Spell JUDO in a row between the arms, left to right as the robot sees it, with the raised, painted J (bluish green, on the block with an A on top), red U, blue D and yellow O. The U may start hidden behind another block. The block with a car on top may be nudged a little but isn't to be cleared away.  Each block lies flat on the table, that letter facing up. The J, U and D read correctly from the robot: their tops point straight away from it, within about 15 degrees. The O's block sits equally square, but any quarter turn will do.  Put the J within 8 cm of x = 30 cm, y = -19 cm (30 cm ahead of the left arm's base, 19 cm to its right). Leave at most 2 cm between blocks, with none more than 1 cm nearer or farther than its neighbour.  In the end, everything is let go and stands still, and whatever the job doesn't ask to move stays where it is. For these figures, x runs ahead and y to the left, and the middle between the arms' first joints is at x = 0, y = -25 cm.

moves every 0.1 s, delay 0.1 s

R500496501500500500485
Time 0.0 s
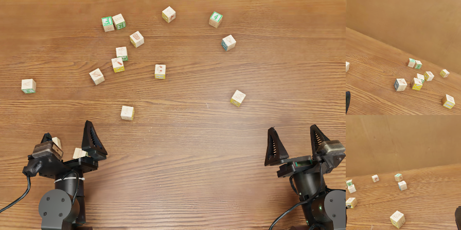C570 R566674306486504599597519513098 L443675309487505599593467514097

R499493502501500500485
R498494507499498499478
R497494512498498498485
R495497517496496497478 L500499500498500500485
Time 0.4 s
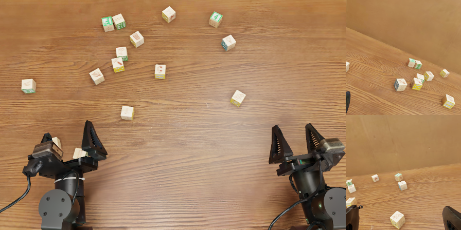C570 R566675308485505599597519514073 L443675309487505599593467514097

R495494520496496497485 L499498500497501500485
R494489523497495496493 L497497500492502500478
R493487526497494496500 L496494499489504500485
R492488531497493495500 L497487499486507500478
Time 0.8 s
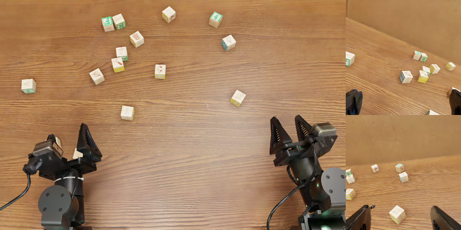C570 R564678314481515597597518516055 L441679309486515598593468518072

R491491535495492494500 L499483500485510500485
R490496538493491493500 L501484502485512501493
R490498540492491492500 L503485503485513501500
R493493531497493494500 L506484503491512502500
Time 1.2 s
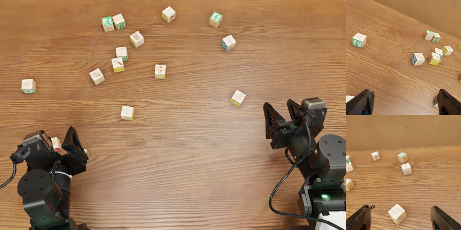C570 R561681325475529592596515522055 L437681308488538592593471524055

R493494532497493494500 L504483503493511503500
R491496536496492493500 L501485502492509503500
R491498539495492493500 L498486503491508503500
R490500540495492492500 L496486504491507504500
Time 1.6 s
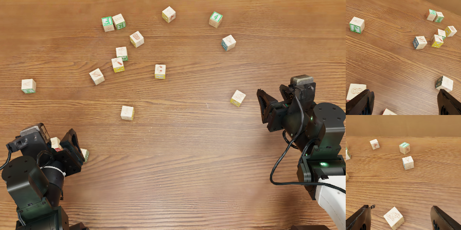C570 R559685335470541586596512527055 L437683307495553585594473522055

R488502541494491492500 L494487504491507504500
R488502541495491492500 L493487503492506505500
R487504542495491492500 L492490503491506505500
R485506542495490491500 L491492503490506505500
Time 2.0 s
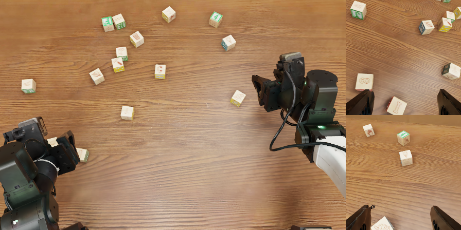C570 R558690347469554578594508532055 L436685306498566575595478522055

R485507541495490491500 L490494504490505505500
R485508541496491491500 L487496506491504505500
R486510542496491491500 L484498506491503507500
R487510540496492492500 L482499506491502507500
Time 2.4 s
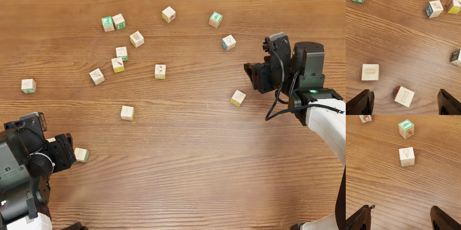C570 R555696359467565569592505540055 L434688306501577564596482521055

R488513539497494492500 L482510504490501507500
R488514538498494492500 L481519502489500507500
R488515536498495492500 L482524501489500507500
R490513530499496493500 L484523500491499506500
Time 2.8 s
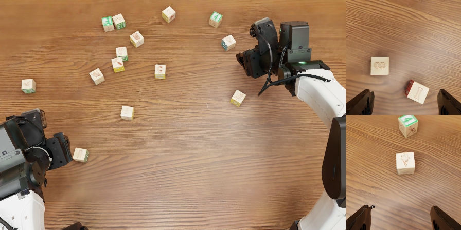C570 R552702370467573561589502545055 L430696306499585552597488522055

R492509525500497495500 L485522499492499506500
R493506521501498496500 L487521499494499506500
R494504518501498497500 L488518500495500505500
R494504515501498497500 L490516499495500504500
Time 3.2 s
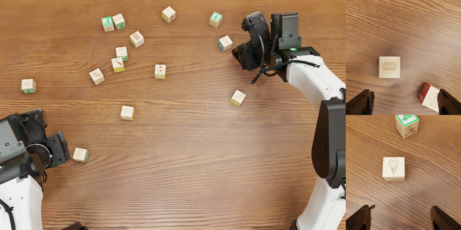C570 R550706376469576558588499548055 L427703306495589545597493524055

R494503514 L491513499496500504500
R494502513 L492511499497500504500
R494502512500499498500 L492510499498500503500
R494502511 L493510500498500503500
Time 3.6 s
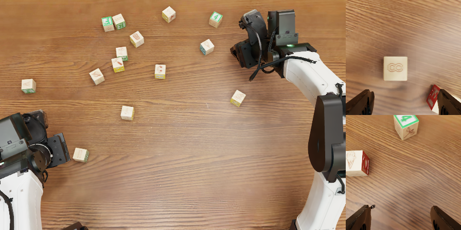C570 R550708378470577557587498549055 L425707306493590542597496524055

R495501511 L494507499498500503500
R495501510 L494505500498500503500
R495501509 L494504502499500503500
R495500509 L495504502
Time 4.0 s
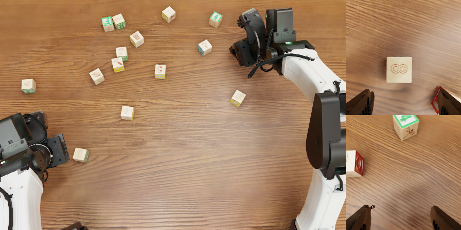C570 R549709379470577556587498549055 L424709306491591541597498525055

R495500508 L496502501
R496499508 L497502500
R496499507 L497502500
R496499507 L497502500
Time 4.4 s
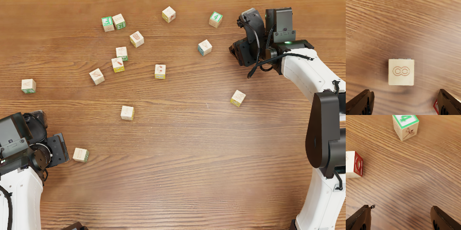C570 R549709380470577556587498549055 L424709306491591541597499525055

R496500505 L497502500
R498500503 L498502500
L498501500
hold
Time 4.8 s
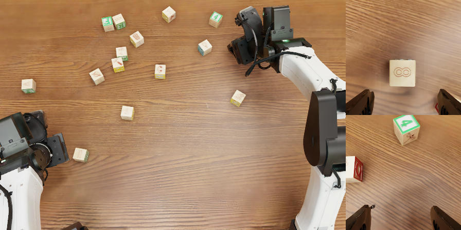C570 R548709381470577557587497550055 L423710306490591540597500525055

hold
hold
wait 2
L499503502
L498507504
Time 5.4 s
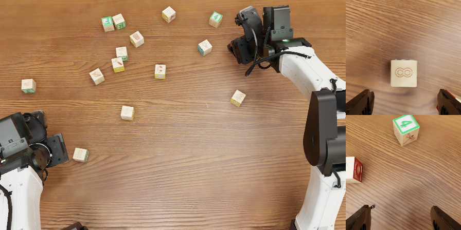C570 R548709381470577557587497550055 L423710307490591540597500525055

L497517508
L495525511
L497526509
L499523504
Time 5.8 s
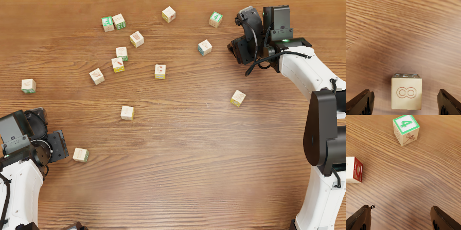C570 R548709381470577557587497550055 L421715311489590542597500525055

L501514501
L502508500
L502503500
hold
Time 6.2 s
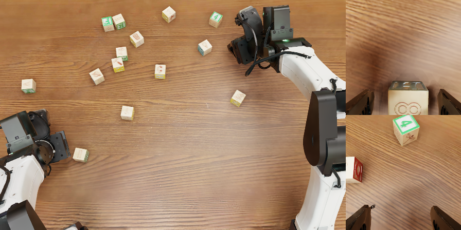C570 R548709381470577557587497550055 L421720311489591540597500525055

hold
hold
L501501501500499500460
L500500500500499500460
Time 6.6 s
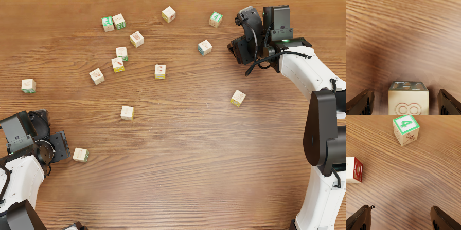C570 R548709381470577557587497550055 L421720311489591540597500525044

L500500500500499500467
L501501499500500499471
L498488505502500501471
L495476511505500502471
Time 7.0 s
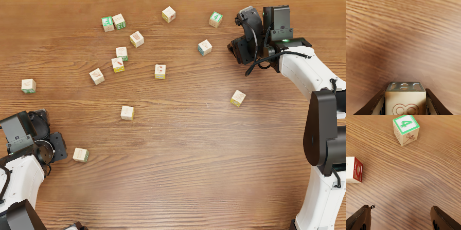C570 R548709381470577557587497550055 L420720311489591540597501525029

L493472514503502501490
L488469520503505501490
L480471532504510502490
L476479538504515502490
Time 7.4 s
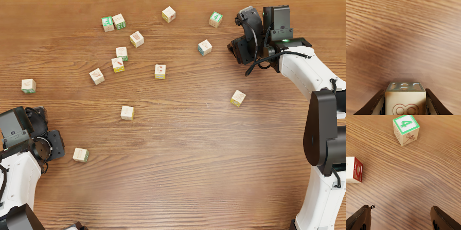C570 R548709381470577557587497550055 L419716312490592538597501524029

L475485540504518501490
L476486540504520501490
L480492536505519501490
L484498532505517502490
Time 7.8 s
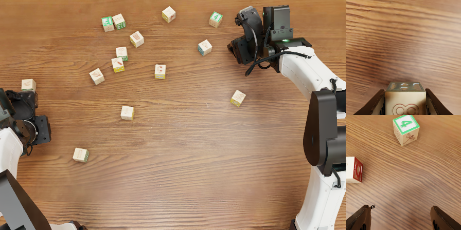C570 R548709381470577557587497550055 L412715322495592539599501511029

L493507519504512500490
L497511511503508500490
L498505507504505500490
L499502504503503499490
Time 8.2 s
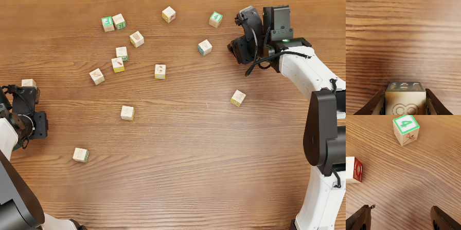C570 R548709381470577557587497550055 L410720326498592539600502501029

L501501502502503498490
L501500502502502498490
L501500502502502499490
L501500502
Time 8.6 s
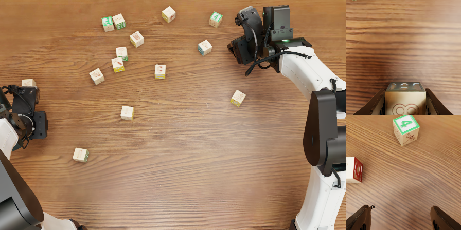C570 R548709381470577557587497550055 L410720327498592540600502500029

L501499502501502498531
L501499501501502498531
L500499501501501499525
L500498502
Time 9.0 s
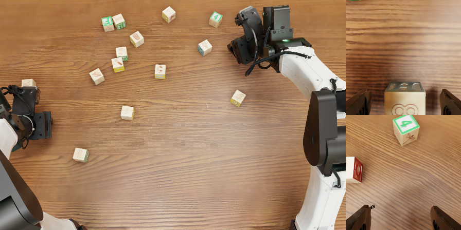C570 R548709381470577557587497550055 L410720327500591541600501499059

L498486504506500502500
L496474506511500504500
L497474505518499503500
L498478502522499502500
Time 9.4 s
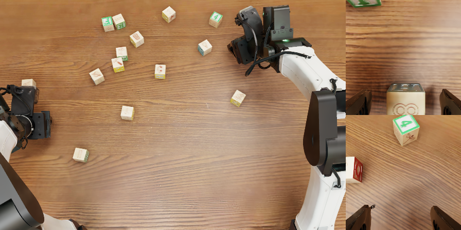C570 R548709381470577557587497550055 L410718328499588547600502499059

L503490497522500499500
L507497495521501498500
R497499499499499499500 L509502496520502496500
R494498498498499498500 L510506495518502495500
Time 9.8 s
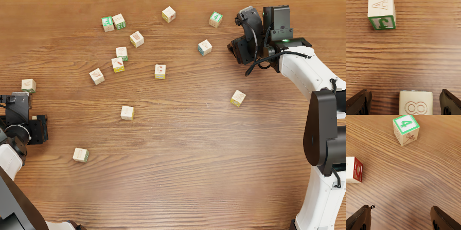C570 R548709381470577556587497550055 L408715329496573568600505501059

R483494496495498496500 L510505496517502495500
R472491494492497494500 L511507495516501494500
R465492496492496493500 L510505496513501494500
R467495500494497494500 L509505496510501494500
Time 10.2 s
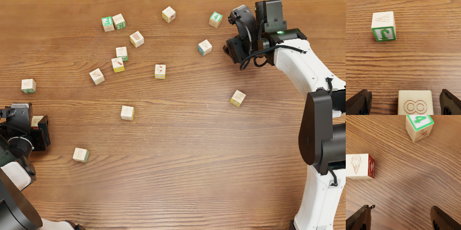C570 R543707379472583548585498553055 L408715328496556582600506500059

R475500501495499495500 L508504497508501495500
R485503500495501496500 L507503497506501495500
R489504500496502496500 L506505497504501495500
R489502501497502497500 L504505498504500496500
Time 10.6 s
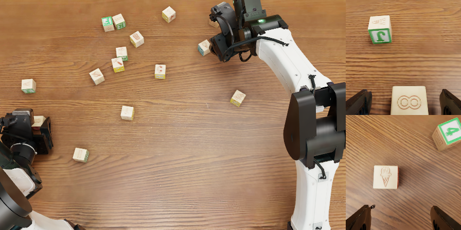C570 R534707379474588541583498556055 L410716328499548588600504499059

R489502501497501497500 L504506498504500497500
R489502500497501498500 L504506497503500497500
R490503500498501498500 L503506497502499497500
R490503499498501498500 L503504498503499497500
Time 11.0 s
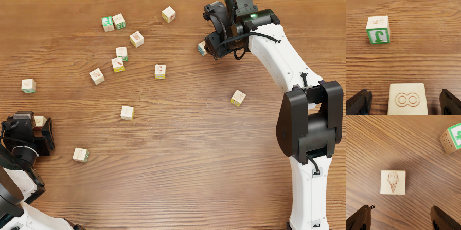C570 R531707379476589538582498557055 L410717328500544590600504499059

R493503499 L503503498502499497500
R494502499 L503504497500499497500
R495503499498502499500 L502503498
R496502499 L501502499
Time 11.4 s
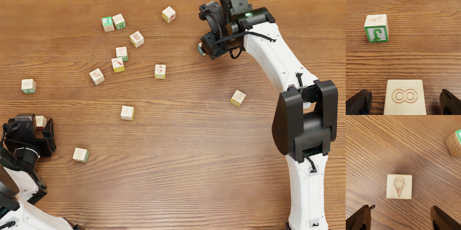C570 R529707379477590537582497558055 L410718327500542591600503499059

R496502500 L501502499
R497502499
R498502499
R498502499
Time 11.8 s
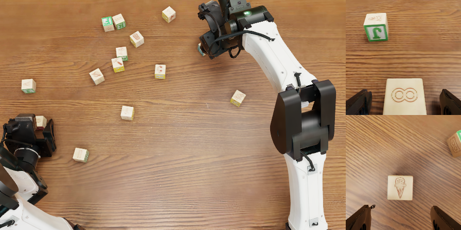C570 R528707380478591536582498557055 L410718327500542591600503499059

R498502498
R498502499
R499502499
hold
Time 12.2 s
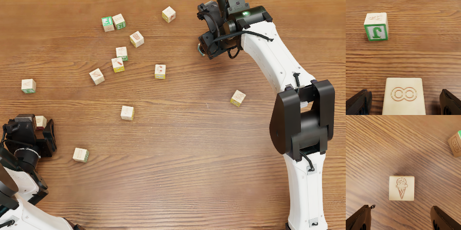C570 R528708379478591536583498556055 L411718327500542591600502499059

hold
hold
hold
R499501503501500500500 L500500500501500501460
R498503506502500500500 L499500500501500501460
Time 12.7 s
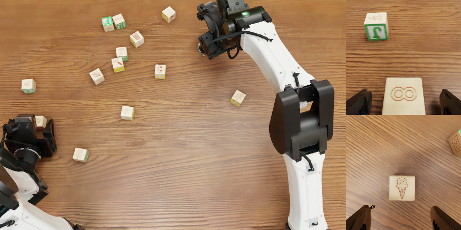C570 R528708379478591536583498556055 L411718327500542591600502499049

R496511510 L500501499500500500462
R493518512 L500502499499501499471
R493519511 L495488504502500502471
R493517508 L490474510505500505471
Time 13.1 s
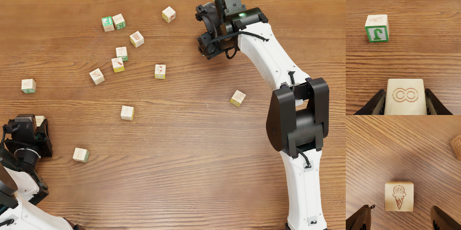C570 R527713381479591536583497556055 L411718327500541591600502499029

R494512508 L485463514508500508490
R495507509 L485451514509500510490
R496506508501500501500 L489445512508500509490
R497504505 L500449508503500507490
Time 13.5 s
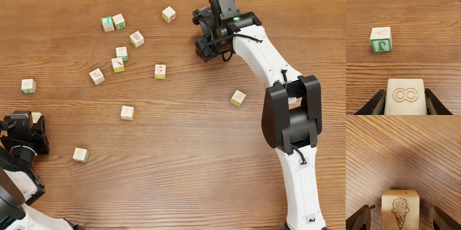C570 R526718383479591535583497556055 L410712328499540592600503499029

R497503503 L507454506499500505490
R498501501 L516465506495499505490
L521470507493498506490
L524476506490497505490
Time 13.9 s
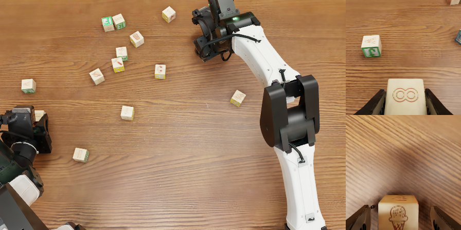C570 R526719384479591535583498556055 L417705326502549587600501497029

L523479505488496504490
R499500501500500500460 L522479505488495505490
R499500501500500500460 L523480506487495505490
R500500501501500500467 L513479507492494505490
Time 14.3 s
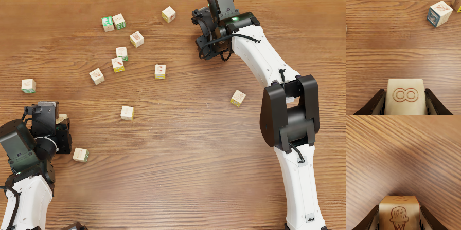C570 R525719384479591536583497556032 L432706323506568574600498494029

R500501500500500500471 L513481508492493505490
R500501499500500500471 L519484506489494503490
R500501498499500499471 L515484508492495503490
R501491498500500500490 L516482510493494503490
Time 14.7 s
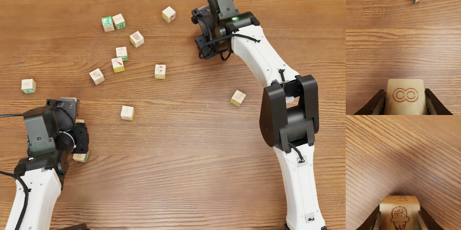C570 R525719384479591536583497556030 L442708320505581559600498494029

R500480499501500500490 L523484507489494503490
R500476499 L523485508491495502490
R502469498 L525483511492494502490
R503463498503500501490 L528485508490494502490
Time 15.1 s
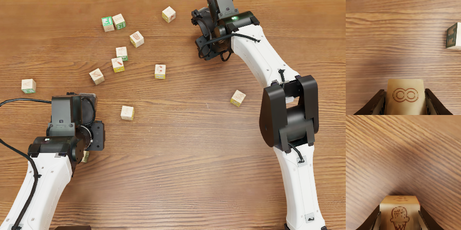C570 R525719383479592534583498556030 L451708317505590543600498494029

R503460497503500501490 L528486509491495502490
R509449500506502502490 L529487510491494501490
R514440503509504503490 L533488509489495501490
R516441503509505503490 L531489510491495500490
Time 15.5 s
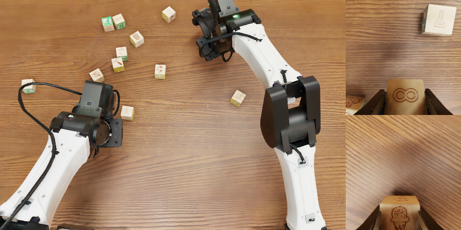C570 R526715381480593532583499556030 L462708315502597524600499495029

R527457496507507502490 L532491511492495500490
R541477491503510501490 L534492508490496500490
R548489488501512500490 L536493508490497499490
R551493489501513500490 L537495508491497498490
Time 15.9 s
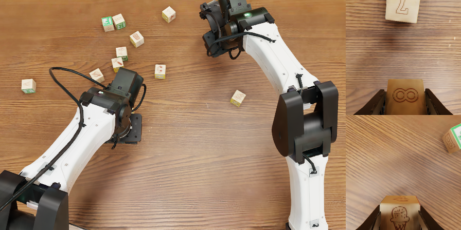C570 R531707378480591537586498552030 L472709313499600506600501496029

R550492489502513500490 L538495506490497497490
R547490488502512500490 L540497504489497497490
R547493488502512500490 L542498504488497496490
R546497487501512500490 L544499503487498496490
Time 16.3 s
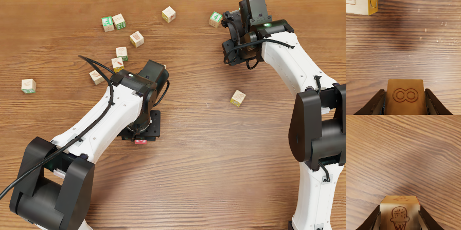C570 R545711374485592537591498541030 L482711312498599490600501497029

R542499488501511500490 L541499503488498496490
R535507491500509500490 L544500502487498496490
R528513494500507500490 L547501500485498496490
R520508496501505500490 L539500502489498496490
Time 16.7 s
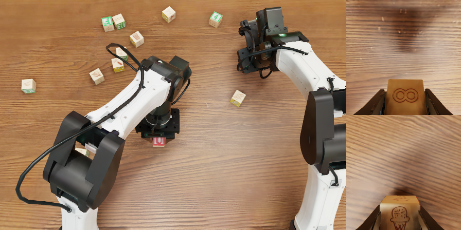C570 R555716370489592537595498532030 L494713309498596471600501497029

R514505498501504500490 L532507503493498495490
R511504500502503500490 L526510503495498495490
R510501502502502500490 L518515501496499497490
R510501501 L511518497496499499490
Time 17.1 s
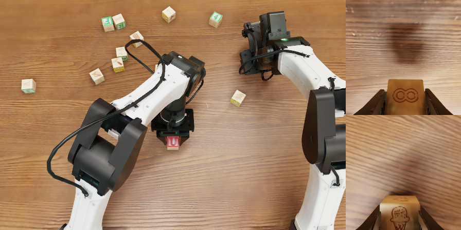C570 R557718371489591539595498531030 L502717308500592460600500498029

R510500500 L507512499
R510500500 L505507500
R510500500 L504503499
R510500500 L504503499
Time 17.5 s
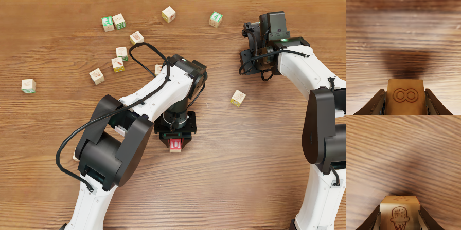C570 R557718371489591540595498531030 L503720308500591458600500499029

R510500500 L503503499
R509500500 L503503499
R505500500501501499531 L503502499
R502500499501500499531 L502501499
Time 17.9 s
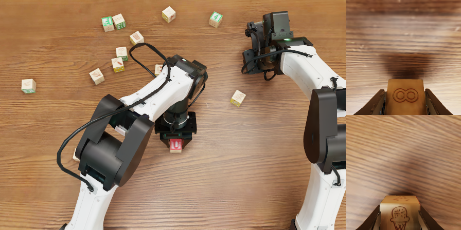C570 R559718371490591540596498529032 L503721307500591458600499499029

R500500498500500500524
R500501498
R499486503503500500500
R498472509506500501500
R498467511507500501500
R498460510507500501500
R498453510507500501500
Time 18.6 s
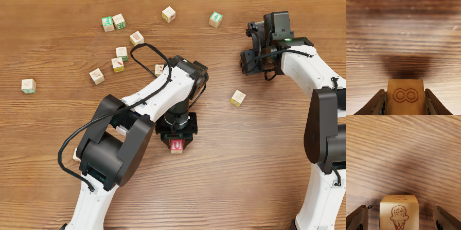C570 R559718371491591540596497528060 L504721307500591458600499499029

R497446510508499501500
R497442510508498501500
R497450504507491500500
R496459500506485500500
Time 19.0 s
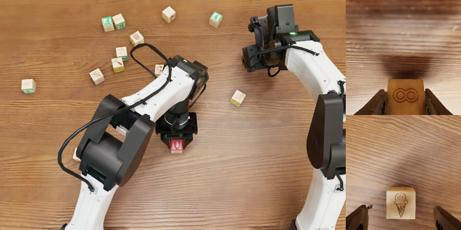C570 R559710370491591539596497529060 L504721307500591458600499499029

R496476494502478499500
R495488490499475499500
R493486492499472499500
R491483493500471499500
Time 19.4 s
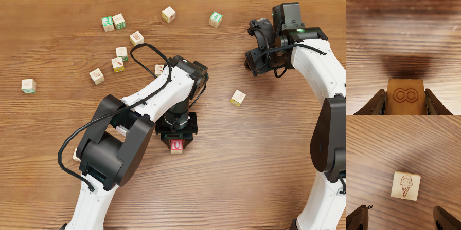C570 R560709365487594532589497546060 L504721307500591458600499499029

R490482497501471499494
R491486497500471498494
R491489498498471496500
R491492499497471495500
